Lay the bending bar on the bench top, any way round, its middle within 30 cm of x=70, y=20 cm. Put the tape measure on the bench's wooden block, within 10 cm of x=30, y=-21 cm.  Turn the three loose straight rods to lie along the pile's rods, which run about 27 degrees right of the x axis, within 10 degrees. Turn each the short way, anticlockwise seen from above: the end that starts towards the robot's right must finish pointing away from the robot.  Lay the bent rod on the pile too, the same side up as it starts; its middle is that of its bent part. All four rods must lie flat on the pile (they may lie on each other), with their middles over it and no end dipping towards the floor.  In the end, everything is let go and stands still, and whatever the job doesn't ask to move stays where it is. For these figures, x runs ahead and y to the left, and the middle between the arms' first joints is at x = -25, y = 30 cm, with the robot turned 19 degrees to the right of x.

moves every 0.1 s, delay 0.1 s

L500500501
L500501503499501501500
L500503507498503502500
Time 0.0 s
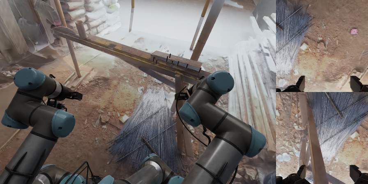C548 R564642368500587550400501499087 L410646370500588547400498503088

L500505512496505503500
L499508518495508504500
L498511524493510504500
L497515529491513505500
L495519535490515505500
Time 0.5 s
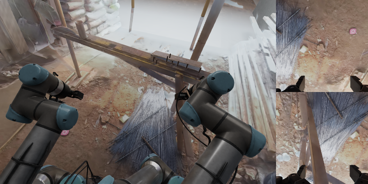C548 R564642368500587550400501499087 L410648374500590543400495509088

L492523541489517505500
L489529546488519505500
L485534550487521504500
L481541554487523503500
L476547557487525501500
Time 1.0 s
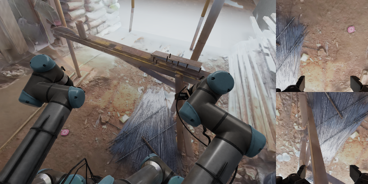C548 R564642368500587550400501499087 L407655386502595532404493527088

L470555559487526499500
L464562561487527497500
L458570561487528495500
L452578559488528493500
L446586557490528491500
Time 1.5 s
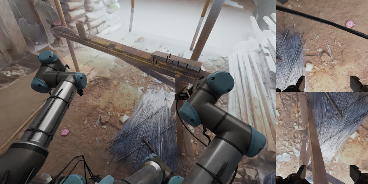C548 R564642368500587550400501499087 L398672403509598516415499553088

L440594553491528489500
L434601548493528487500
L448579534496521490500
L445584529497521488500
L442590524499520487500
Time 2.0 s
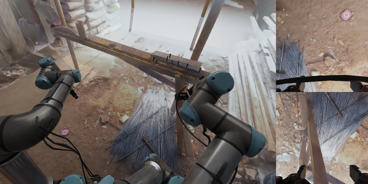C548 R564642368500587550400501499087 L381698418522597503433513574088

L435601521500522485500
L429612516502522483500
L444589510503517486500
L443593504504516485500
L443597498506516484500
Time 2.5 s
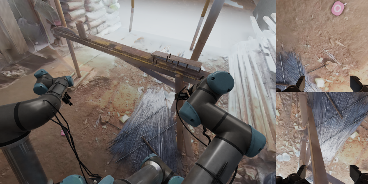C548 R564642368500587550400501499087 L363727423536593497453521586088

L439606493508516483500
L437614487510516482500
L452589487508512486500
L454590483509511486500
L457589478510510487500
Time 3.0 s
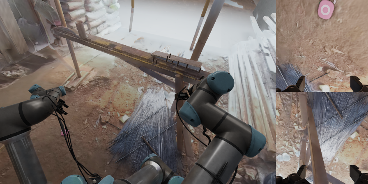C548 R564642368500587550400501499087 L346756421551586497471521593088

L457594474512510486500
L458596470513509486500
L461593467514509487500
L466587467513507488500
L471579467513506490500
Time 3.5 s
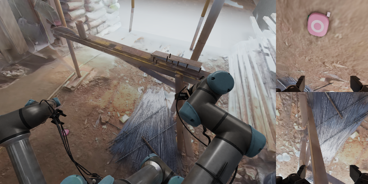C548 R564642368500587550400501499087 L334783414562578501483512598088

L477569470511505491500
L482558473510504493500
L486546478508503494500
L490534484506502496500
L494522490504501497500
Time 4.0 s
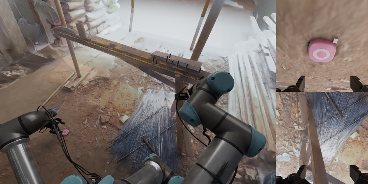C548 R564642368500587550400501499087 L327803405569572506489503599088

L496513494
L498507497
L499504499
L499502499
hold
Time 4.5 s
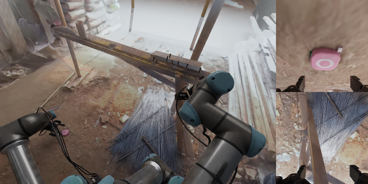C548 R564642368500587550400501499087 L326807403570571508489500599088

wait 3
L500505499500503500500
L499509498500505500500
L499514497500508500500
L499517497500509500500
L499519498500508500500
L500520498500507500500
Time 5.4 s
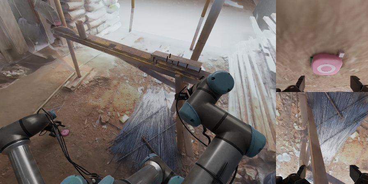C548 R564642368500587550400501499087 L325810402571570504494500600088

L500520499500505501500
L501519499500503501500
L501515500
L501512501
L501510501
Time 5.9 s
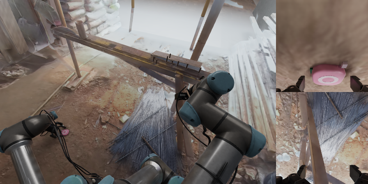C548 R564642368500587550400501499087 L325816401571571501499500600088

L501509501
L501509501
L501507501500501500489
L500505501500501500489
L500503501500501500489
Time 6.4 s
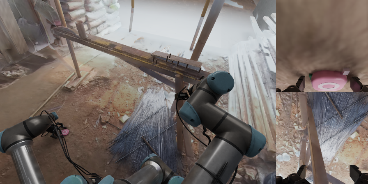C548 R564642368500587550400501499087 L325818401571571501499500600088

L501501501
L501499501500500500460
L501498501500500500460
L501495501500500500460
L501493501500500500460
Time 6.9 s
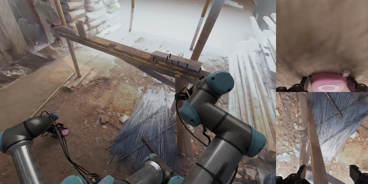C548 R564642368500587550400501499087 L325819401571571500500500600073

L501487501500500500460
L500481501500500500460
L500477502500500500460
L500475502500500500460
L500480502
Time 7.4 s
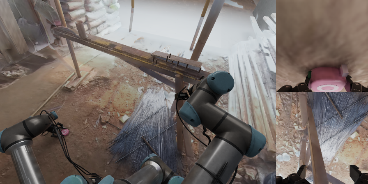C548 R564642368500587550400501499087 L325816401571570500500500600065

L500485502
L500490502
L500493501
L500495501
L500498501
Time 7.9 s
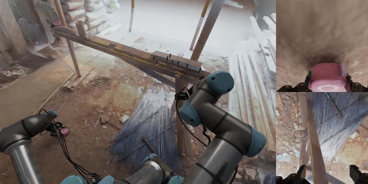C548 R564642368500587550400501499087 L325812401571570500500500600065

hold
hold
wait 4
L501498502500501501490
L505489509499502503490
L511474519498503506490
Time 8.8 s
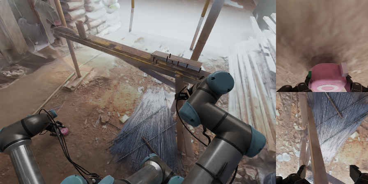C548 R564642368500587550400501499087 L325811402571571500500500600065

L519453533497505510490
L529431547497507514490
L541410558497509518490
L554390567497510522490
L546409553498508518490
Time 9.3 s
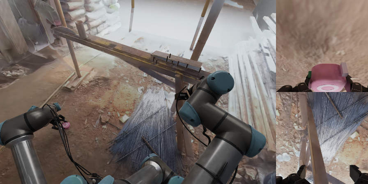C548 R564642368500587550400501499087 L332796413563578494505503600065

L557396556500507521490
L570381556502507524490
L559403544502505520490
L575383545505505523490
L557412531504504517490
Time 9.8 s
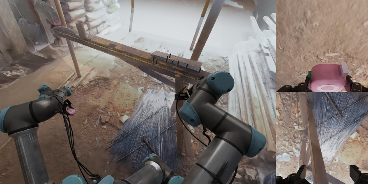C548 R564642368500587550400501499087 L349765430543590489512506599065

L574391532507503520490
L558416522506502515490
L578391521510502519490
L561415514508501515490
L580390510513501518490
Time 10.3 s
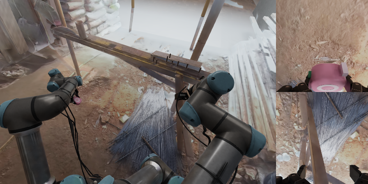C548 R564642368500587550400501499087 L369736440525597494515503599065

L562414506511500514490
L581390499516500516490
L562414497513499512490
L579391488518498513490
L560416488514498509490
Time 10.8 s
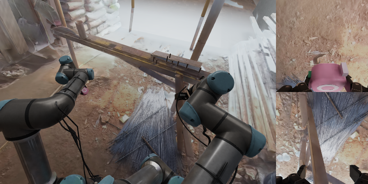C548 R564642368500587550400501499087 L390707442509599506515492599065

L575395477519497510490
L557420480515498507490
L569401468521497507490
L575387455525496505490
L560407460521496504490
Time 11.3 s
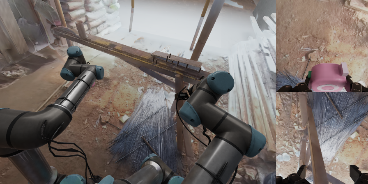C548 R564642368500587550400501499087 L411679437499597524514477596065

L562398448525495501490
L558397439527495498490
L544419450522496498490
L541416442524495495490
L535419438524495492490
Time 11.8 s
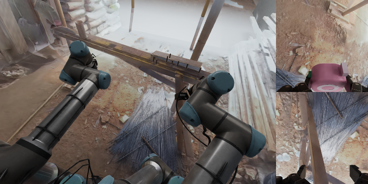C548 R564642368500587550400501499087 L430649423496588547511453588065

L530419434525495490490
L524423433525495487490
L517433437523495487490
L510445445520496487490
L505457455515497488490
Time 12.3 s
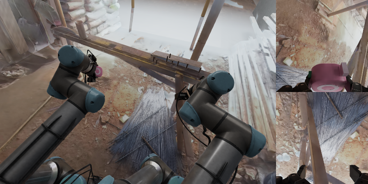C548 R564642368500587550400501499087 L439626404501574568501432574065

L502470468511498491490
L500482479507499494490
L500490488504499497490
L499496494
L499498497
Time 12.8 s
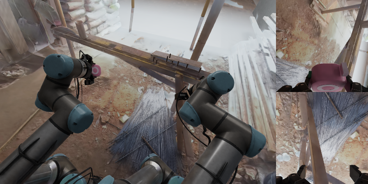C548 R564642368500587550400501499087 L440617395505565576493425565065

hold
hold
hold
L503499501500500499490
L513494506499500497490
L528486515498500493490
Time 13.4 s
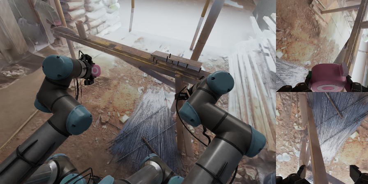C548 R564642368500587550400501499087 L440616394505565576493424565065

L548477525496499489490
L569469535495499485490
L589464545493498481490
L609462553491497477490
L590470543493498481490
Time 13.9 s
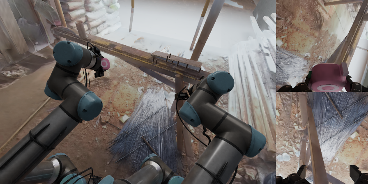C548 R564642368500587550400501499087 L455609402512566574483428568065

L603472547491497479490
L616476550489497478490
L595483540491498482490
L612486545489497480490
L626492546487497478490
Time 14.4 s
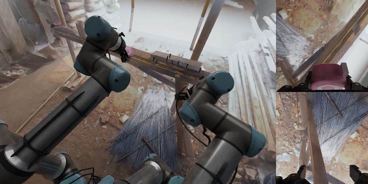C548 R564642368500587550400501499087 L486601417525569568466440573065

L603496537489497482490
L618502539487497480490
L627510538485497479490
L602510530488497483490
L613517529485497482490
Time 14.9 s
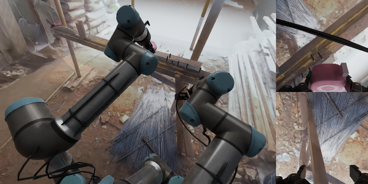C548 R564642368500587550400501499087 L520600430537570560453458578065

L617524526484497482490
L624532524482497481490
L598528518486497485490
L594532514486497486490
L586533510486497487490
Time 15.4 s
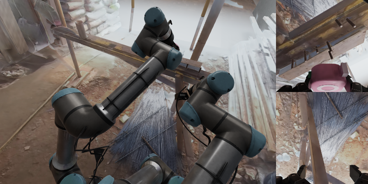C548 R564642368500587550400501499087 L554606438549571551445480581065

L581534507487498488490
L571532505488498490490
L554526503490499492490
L535518502493499495490
L521511501496500497490
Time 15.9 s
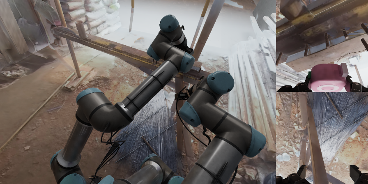C548 R564642368500587550400501499087 L576615440556571543441497581065

L511507501
L506504501
L503503501
L502501501
hold
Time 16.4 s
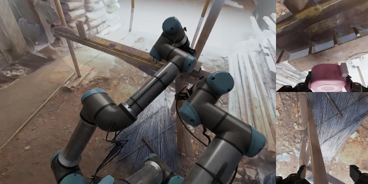C548 R564642368500587550400501499087 L579617440557571542441500581065

hold
hold
L499506500
L499511500
L499517500
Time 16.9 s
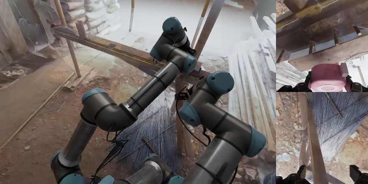C548 R564642368500587550400501499087 L580618440557571541441500581065

L498517499
L498516499
L498515499
L498512499
L498510499
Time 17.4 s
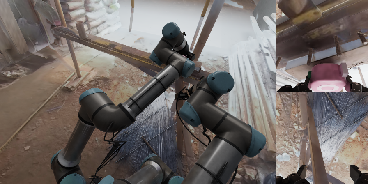C548 R564642368500587550400501499087 L580624440557571541441500581065

L498506499
L498502500
L498500500500500500523
L498500500500500500523
L498500500500500500523
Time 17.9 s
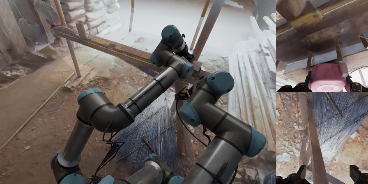C548 R564642368500587550400501499087 L580626440557571541441500581065

L498499500500500500523
L496495498500499500523
L494490496500499500508
L492486495
L491484494
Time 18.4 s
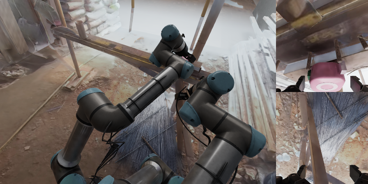C548 R564642368500587550400501499087 L579625440557571541441500581088

L491483493
L490481493
L490480492
L490480492
L490481492
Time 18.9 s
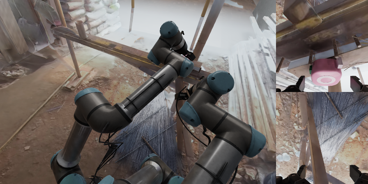C548 R564642368500587550400501499087 L577621438557571541441500581088

L490481493
L490481493
L490481493
L492485495
L494489496
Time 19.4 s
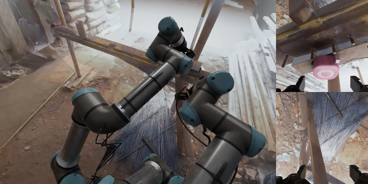C548 R564642368500587550400501499087 L574616436557571541441500581088

L496492498
L498495499
L499496499
L499497499
L499498499
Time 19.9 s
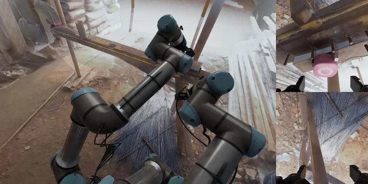C548 R564642368500587550400501499087 L573614435557571541441500581088

L500498500
hold
hold
hold
L501502500
